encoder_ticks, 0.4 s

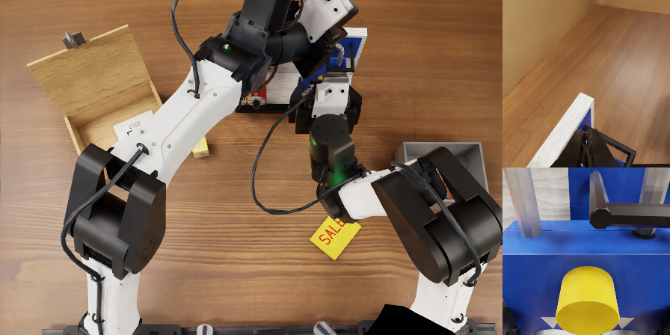R joints 28 113 38 62 29 5, 447 -106 124, 98 -3 -20, -3 -100 2, 76. L joints -31 119 100 -12 28 18, 469 -118 247, 42 -80 -44, -89 -45 -3, 0. Camera 12 24 910, 33 0 -94, -2 -100 -1
2365,3336,2483,2751,2380,2105,76,1700,3398,3184,1913,2369,2250,0

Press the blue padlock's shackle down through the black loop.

2364,3339,2486,2763,2380,2105,60,1703,3400,3138,1936,2364,2240,0
